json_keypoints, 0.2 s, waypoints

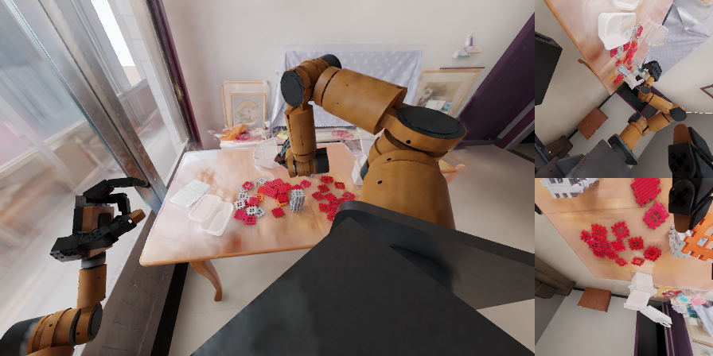R 568 -655 145, -46 -51 -73, -39 85 -35, 50, tips -93 -73 150, -112 -133 147, -79 -142 150, -38 -90 41, -19 -109 34. L 523 40 329, -39 -92 2, 92 -39 10, 69, tips -94 70 152, -117 143 154, -92 160 151, -37 91 42, -18 109 35. Base. Head -38 42. Camera 79 -39 686, 59 -46 -66, -61 -79 0
{"right": {"points": [623.0, -594.2, 232.1, 581.3, -685.5, 157.5, 554.1, -625.5, 132.6], "thumb": [-93.2, -72.5, 150.1], "index": [-112.2, -133.2, 147.4], "middle": [-78.9, -142.1, 150.2], "ring": [-37.7, -90.5, 41.4], "little": [-19.0, -108.9, 34.4]}, "left": {"points": [569.6, 150.7, 326.2, 563.9, 23.0, 333.1, 482.1, 57.3, 324.6], "thumb": [-93.5, 70.3, 152.1], "index": [-117.3, 142.8, 154.0], "middle": [-91.9, 160.1, 151.2], "ring": [-37.4, 90.8, 41.6], "little": [-18.4, 109.1, 35.0]}, "base": [0.0, 0.0, 0.000], "head": [-0.663, 0.733]}

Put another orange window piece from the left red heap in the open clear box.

{"right": {"points": [612.4, -631.6, 233.4, 559.6, -719.9, 162.7, 537.7, -659.4, 137.3], "thumb": [-93.3, -72.6, 150.0], "index": [-112.5, -133.3, 146.6], "middle": [-79.1, -142.2, 150.2], "ring": [-37.7, -90.7, 42.1]}, "left": {"points": [569.6, 150.6, 326.0, 563.3, 23.1, 332.9, 482.5, 57.0, 324.4], "thumb": [-93.3, 70.4, 152.0], "index": [-117.6, 143.2, 154.0], "middle": [-92.0, 160.2, 151.0], "ring": [-37.3, 90.9, 41.8], "little": [-18.4, 109.2, 35.2]}, "base": [0.0, -0.1, -0.004], "head": [-0.661, 0.733]}
